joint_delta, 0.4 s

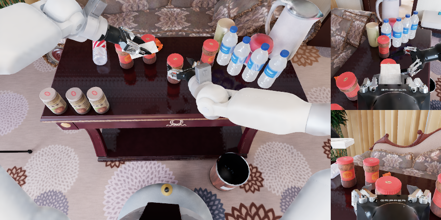R joints 47 53 -94 106 111 10 34, 668 -19 131, 85 39 -35, 41 -91 1, 88. L joints 108 59 -59 -76 -104 12 48, 631 96 233, 31 -68 -66, -91 -41 0, 50. Camera 74 -1 764, 49 3 -87, 5 -100 0

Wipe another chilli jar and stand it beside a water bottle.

R487519505472504502491501 L500500500500500500500457
